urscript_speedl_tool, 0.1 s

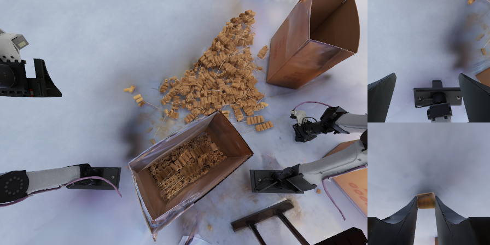R 634 816 150, -4 100 7, 89 0 46, 23. L -448 418 227, 2 89 46, 100 0 -4, 87. Camera 830, -1 96 28, 100 1 0

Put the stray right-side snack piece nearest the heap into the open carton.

speedl(in_tool([0.017, -0.030, -0.090, 0.06, -0.01, -0.05]), a=5) # right
rq_move(196) # right
speedl(in_tool([0.000, 0.000, 0.000, 0.00, 0.00, 0.00]), a=5) # left
rq_move(0) # left
